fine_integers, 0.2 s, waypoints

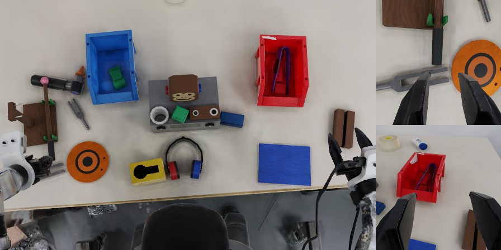R 258 -328 182, 95 16 -26, 16 -99 -2, 52. L 236 335 74, 42 -13 -90, 14 -97 21, 29. Camera 89 -1 922, 26 0 -97, -2 -100 0
25794,-32834,18203,-24022,-1832,-18335,5179,23563,33537,7364,28864,2730,6197,2861

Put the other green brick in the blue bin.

25808,-32809,18191,-24024,-1833,-18325,5224,25680,27549,8022,27242,1236,9291,4612
